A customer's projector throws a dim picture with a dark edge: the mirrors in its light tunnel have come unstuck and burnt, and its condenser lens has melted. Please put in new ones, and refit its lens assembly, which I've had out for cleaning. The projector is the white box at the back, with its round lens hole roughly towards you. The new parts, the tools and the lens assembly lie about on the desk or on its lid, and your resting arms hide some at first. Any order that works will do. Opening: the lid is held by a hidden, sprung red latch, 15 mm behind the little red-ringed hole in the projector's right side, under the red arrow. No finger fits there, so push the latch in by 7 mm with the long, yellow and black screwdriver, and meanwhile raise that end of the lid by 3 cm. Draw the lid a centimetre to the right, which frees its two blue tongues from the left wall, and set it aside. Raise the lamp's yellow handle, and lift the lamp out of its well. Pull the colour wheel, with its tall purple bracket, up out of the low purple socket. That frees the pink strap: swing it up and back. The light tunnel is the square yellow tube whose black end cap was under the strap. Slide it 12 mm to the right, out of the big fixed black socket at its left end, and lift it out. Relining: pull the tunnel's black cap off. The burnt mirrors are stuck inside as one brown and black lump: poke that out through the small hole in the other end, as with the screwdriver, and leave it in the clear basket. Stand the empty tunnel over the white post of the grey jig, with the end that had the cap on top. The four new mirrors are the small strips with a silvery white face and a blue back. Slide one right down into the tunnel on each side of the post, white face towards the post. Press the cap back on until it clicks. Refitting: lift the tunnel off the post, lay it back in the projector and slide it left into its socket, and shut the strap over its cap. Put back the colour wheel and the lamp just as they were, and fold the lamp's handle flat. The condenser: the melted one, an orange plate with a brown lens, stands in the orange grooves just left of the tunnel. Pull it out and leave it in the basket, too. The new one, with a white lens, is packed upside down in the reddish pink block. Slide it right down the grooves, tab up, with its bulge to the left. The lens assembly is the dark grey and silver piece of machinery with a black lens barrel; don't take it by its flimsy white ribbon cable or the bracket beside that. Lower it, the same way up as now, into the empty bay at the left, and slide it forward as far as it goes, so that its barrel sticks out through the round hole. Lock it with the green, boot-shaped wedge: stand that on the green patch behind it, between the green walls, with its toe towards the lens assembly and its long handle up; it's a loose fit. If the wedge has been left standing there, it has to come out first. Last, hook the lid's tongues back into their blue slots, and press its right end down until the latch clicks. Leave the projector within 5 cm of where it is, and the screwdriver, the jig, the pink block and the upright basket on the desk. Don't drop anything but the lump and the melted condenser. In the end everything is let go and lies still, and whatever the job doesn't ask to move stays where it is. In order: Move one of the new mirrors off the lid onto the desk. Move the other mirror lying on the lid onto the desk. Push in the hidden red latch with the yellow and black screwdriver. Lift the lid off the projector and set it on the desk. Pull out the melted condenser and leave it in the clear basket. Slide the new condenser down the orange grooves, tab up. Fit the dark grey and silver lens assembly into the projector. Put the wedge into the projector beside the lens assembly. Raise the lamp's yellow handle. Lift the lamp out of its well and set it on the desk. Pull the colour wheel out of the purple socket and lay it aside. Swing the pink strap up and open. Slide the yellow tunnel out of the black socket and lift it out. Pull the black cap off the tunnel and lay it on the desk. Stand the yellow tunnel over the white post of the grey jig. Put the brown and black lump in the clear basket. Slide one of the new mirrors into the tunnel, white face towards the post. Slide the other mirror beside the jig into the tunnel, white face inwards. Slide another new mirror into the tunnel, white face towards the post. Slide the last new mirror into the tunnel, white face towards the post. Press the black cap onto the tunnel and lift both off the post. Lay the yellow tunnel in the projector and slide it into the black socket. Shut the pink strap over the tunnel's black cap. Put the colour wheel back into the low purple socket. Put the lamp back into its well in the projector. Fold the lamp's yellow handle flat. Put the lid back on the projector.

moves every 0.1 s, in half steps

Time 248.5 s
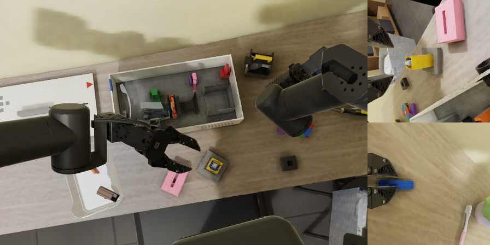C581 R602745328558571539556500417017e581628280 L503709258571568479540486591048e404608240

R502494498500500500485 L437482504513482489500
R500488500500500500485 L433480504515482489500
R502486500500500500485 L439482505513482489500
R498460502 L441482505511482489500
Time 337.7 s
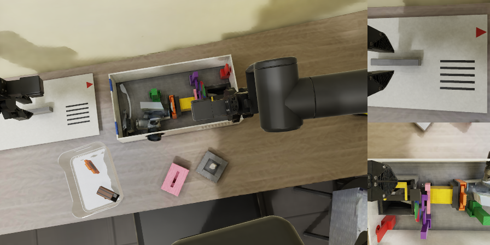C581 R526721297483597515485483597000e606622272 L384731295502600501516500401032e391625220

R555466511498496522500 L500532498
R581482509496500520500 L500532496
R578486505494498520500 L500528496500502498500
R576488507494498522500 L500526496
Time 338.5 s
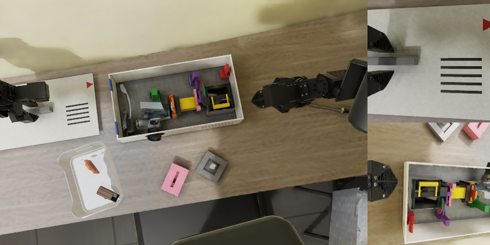C581 R550715300455589507484484597000e636618243 L384740295502600501515500401032e392629223

R583494516496500522500 L502512500
R554498507497502512500 L500508500
R553498509497502512500 L500504498500500500469
R558490507494496520500 L500500500500500500469
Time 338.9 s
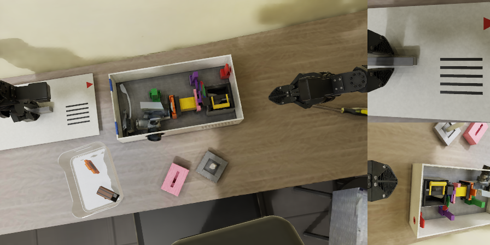C581 R561713301444582504484485598000e640619234 L384741295503600501515500401019e393629223

R583496514494500522500 L500500500500500500478
R555500509497500512500 L498500500500500500487
R526506502 L498476500500500500487
L498452500500500500487
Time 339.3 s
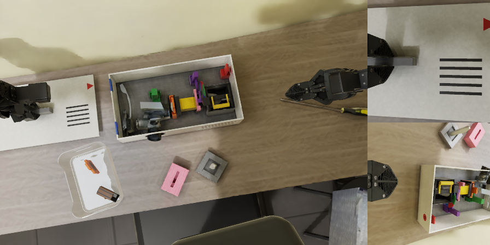C581 R570712303438578502485486598000e641620232 L385739294503600500515499401014e392628222

L500428504
L503422506
L507420509
L523428510
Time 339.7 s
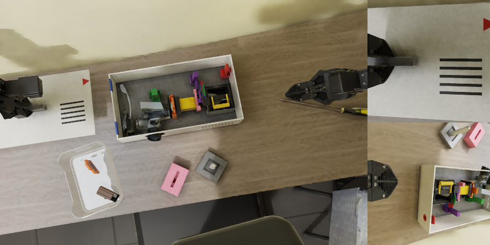C581 R570713303438578502485486598000e641620232 L386725294503600500515499401014e389623217

L539434512e492488481
L547440510e493492485
L555450511
L561458510
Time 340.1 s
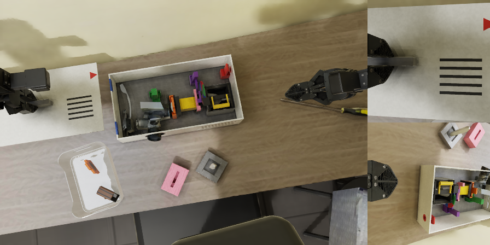C581 R570712303438578502485486598000e641620232 L396715295502600500515499401014e388620215

L565460510502500498490
L569466510
L571472511
L575474511500502498490
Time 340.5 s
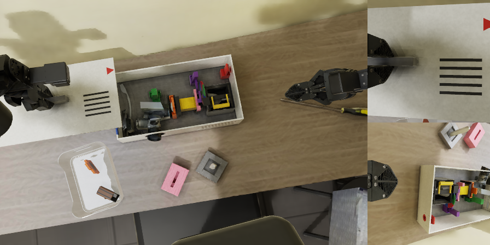C581 R570712303438578502485486598000e641620232 L410710296503600500516499401014e389619218

L573476511
L573478511502500498490e510508521
L574480509e512512523
L576486507
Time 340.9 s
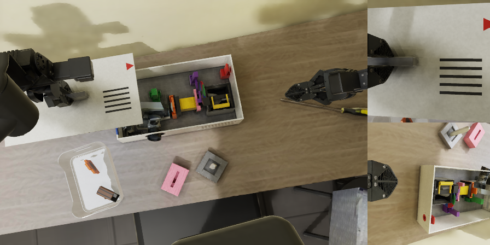C581 R570712303438578502485486598000e641620232 L424706298504600500516500401014e391620223

L578488507500502496490
L576488509
L574490509
L576492509
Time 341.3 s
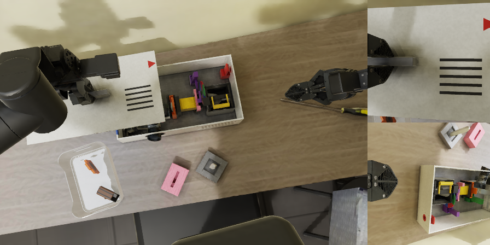C581 R570712303438578502485486598000e641620232 L439705299505600500516499401014e396621230

L576494509
L576496509502500498490
L576498507
L576498507
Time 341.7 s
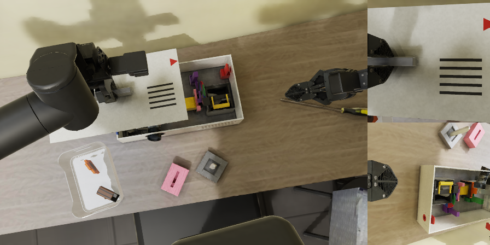C581 R570712303438578502485486598000e641620232 L454705300506600501516500401014e402623239

L576500507500500496490
L574504509e539526536
L566504508
L546502504
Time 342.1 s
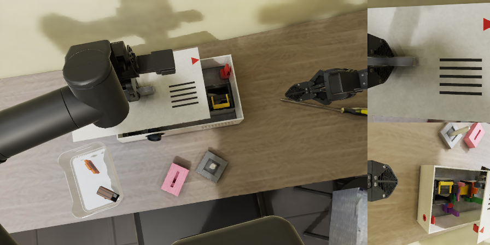C581 R570712303438578502485486598000e641620232 L467705301507600500516499401014e410627246

L534506505
L530512507
L532512503
L524508502
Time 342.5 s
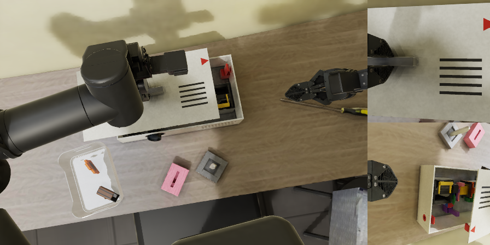C581 R570712303438578502485486598000e641620232 L473708301507600501516499401014e415629249

L520506504
L516504503
L514504503
L514504505
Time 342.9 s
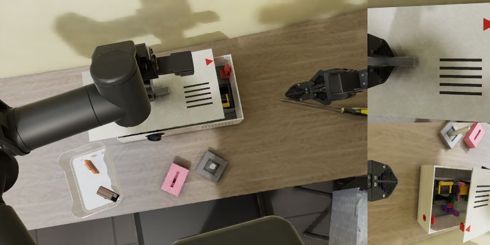C581 R570712303438578502485486598000e641620232 L476709301507600500516499401014e417630250

L514504505
L512502503502500498490
L508500503
L502498502e500490502
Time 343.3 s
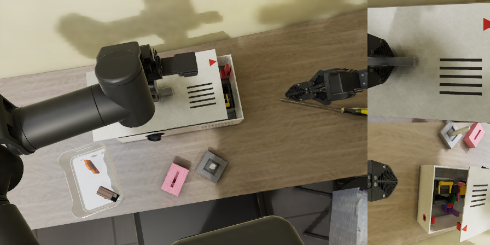C581 R570712303438578502485486598000e641620232 L479710301508600501516499401014e418631251

L500498504e500488502
L497494506
L499496506
L500496504
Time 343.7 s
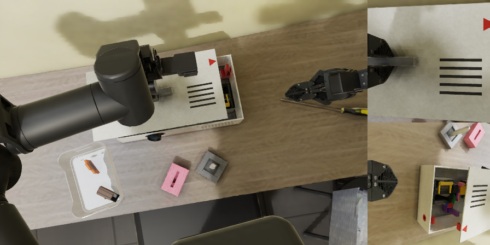C581 R570712303438578502485486598000e641620232 L478710302508600501516500401014e418630251

L500496504
L500496502
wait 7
L514500503
L526502504
L544504506
L548506504
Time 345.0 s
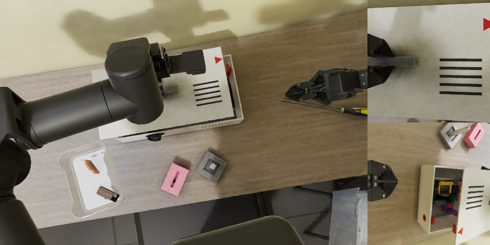C581 R570712303438578502485486598000e641620232 L484710303508600502516500401014e422631254

L536504503500500498490
L530504503
L528504503
L532502501
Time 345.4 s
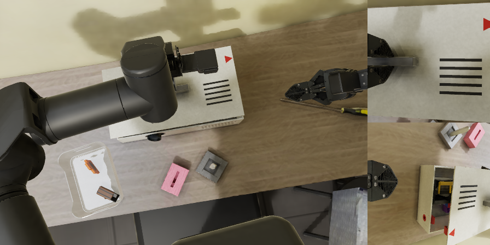C581 R570712303438578502485486598000e641620232 L490710303509600502516500401014e427632256

L524502502
L514502501
L510508501
L510512501e508494505
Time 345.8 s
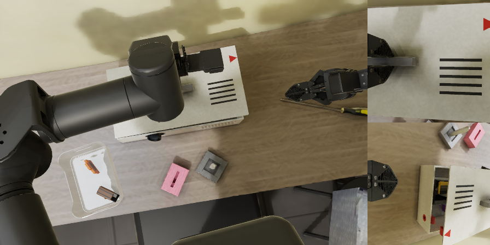C581 R570712303438578502485486598000e641620232 L493711304509600502517500401014e430633257

L510514501e510494505
L508510503
L508512503
L508510499
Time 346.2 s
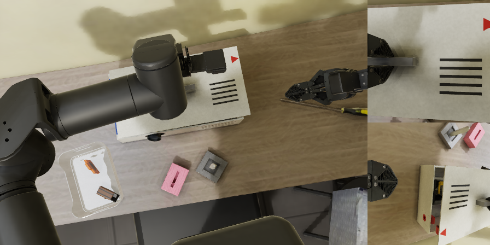C581 R570712303438578502485486598000e641620232 L494713304509600502517500401014e431633258

L504506498
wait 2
L502506500
L502510500
L500514500
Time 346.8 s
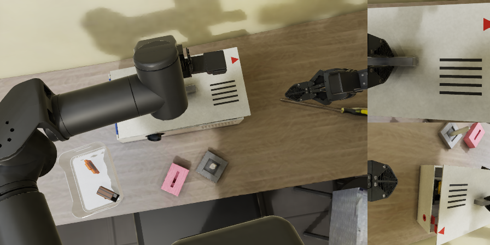C581 R570712303438578502485486598000e641620232 L494715304509600502517500401014e432634258

L500516500
L500514500
L502514498
L502516500
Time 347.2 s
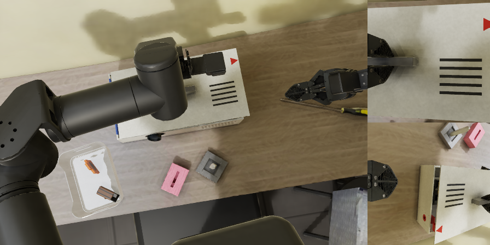C581 R570712303438578502485486598000e641620232 L494717304509600502517500401014e432635257

L502516498
L496514498
L492512497e492490499
L492508499e494486501
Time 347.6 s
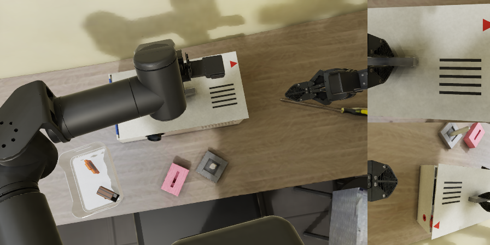C581 R570712303438578502485486598000e641620232 L494720304509600502516500401014e431635257

L488500501
L486500501
L486500499
L492500497
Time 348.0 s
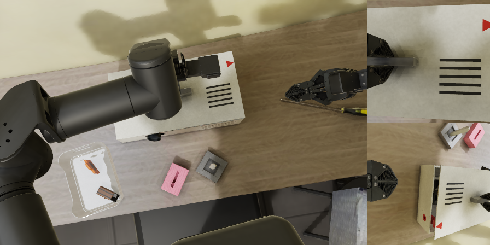C581 R570712303438578502485486598000e641620232 L492720304509600502516500401014e430634257

hold
hold
hold
L498504500500498502490
L498508500500498504490
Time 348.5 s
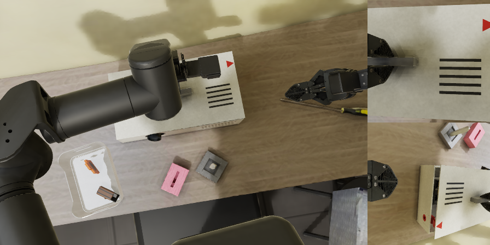C581 R570712303438578502485486598000e641620232 L492720304508600502517500401014e430634257

L500516498497498508490
L500520496497500512490
L499518494499500510490
L497516492
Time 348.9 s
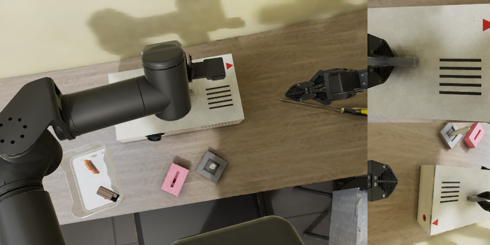C581 R570712303438578502485486598000e641620232 L492722304503600502517501401014e434634258

L495520488
L495524484498500504490e504498502
L494524481e506496503
L500500500500500500490
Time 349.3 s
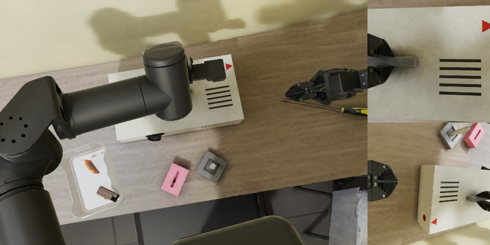C581 R570712303438578502485486598000e641620232 L492723304502600503517503402015e435634259

hold
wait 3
L500500500
L500496500
L498494502
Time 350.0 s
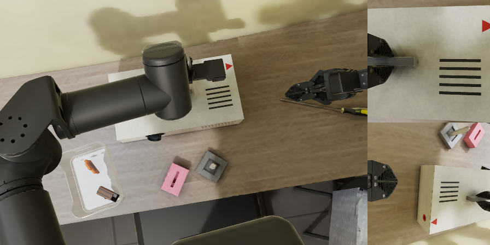C581 R570712303438578502485486598000e641620232 L492723304503600503517502402015e435633259

L498492504
L498492504
L498494502
L498494502
L498494504e502488504
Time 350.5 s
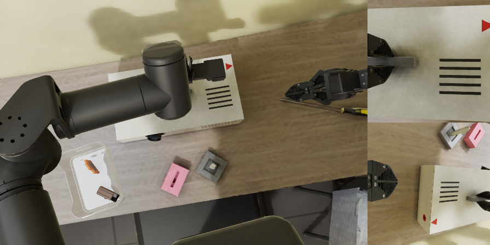C581 R570712303438578502485486598000e641620232 L492723304503600503517502401014e435633259

L498494504e504488504
L498494504
L498494502
L498494502
L498494502502500502521
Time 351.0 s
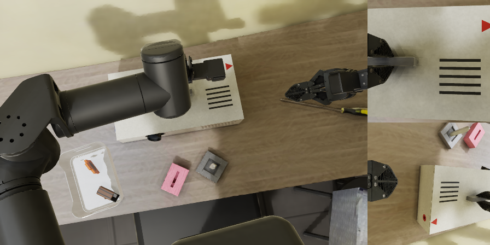C581 R570712303438578502485486598000e641620232 L492723304503600503517502401015e435632259

L498494502502500502521
L500496504500500500518
L502498502500500500507
hold
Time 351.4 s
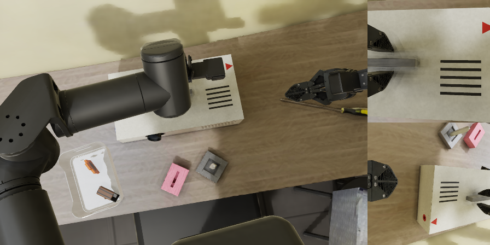C581 R570712303438578502485486598000e641620232 L492722304502600503517502402034e434631259

hold
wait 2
L502478500
L502456498
L491430491
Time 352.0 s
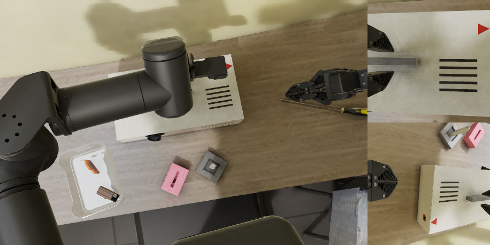C581 R570712303438578502485486598000e641620232 L492716303502600503517502401034e433628259

L475418484
L458434476
L453460470
L453478466e452466478
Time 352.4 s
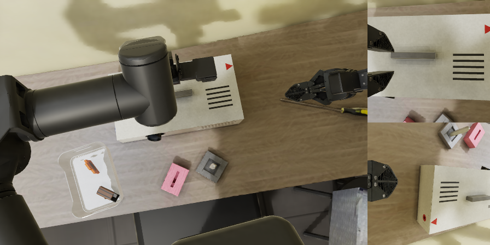C581 R570712303438578502485486598000e641620232 L485706298502600503517502402034e426622257

L472486481e473466487
L475486492
L473490486
L473490484
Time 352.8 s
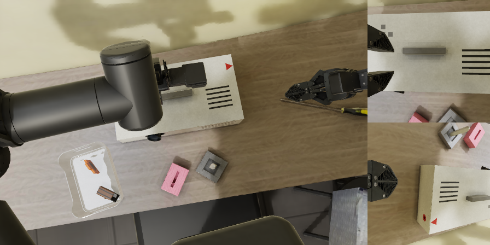C581 R570712303438578502485486598000e641620232 L479703294502600503517503401034e420617254

L479492486
L483494488e487470491
L485494491e491466493
L482492498
